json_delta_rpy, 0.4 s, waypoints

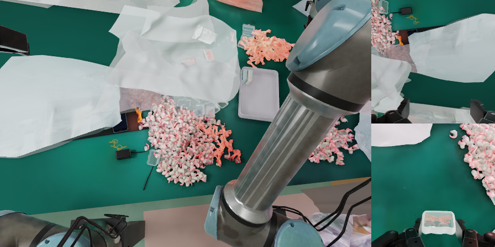R 599 -502 71, -35 -13 -93, -67 72 16, 54. L 373 313 432, 48 1 -88, -1 100 1, 88. Camera 90 11 771, 36 -5 -93, -5 -100 4

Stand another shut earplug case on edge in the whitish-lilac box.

{"right": {"position": {"x": -25.7, "y": 108.6, "z": 24.8}, "rotation": {"roll": 26.0, "pitch": -28.8, "yaw": 13.5}, "grip": 0.15}}
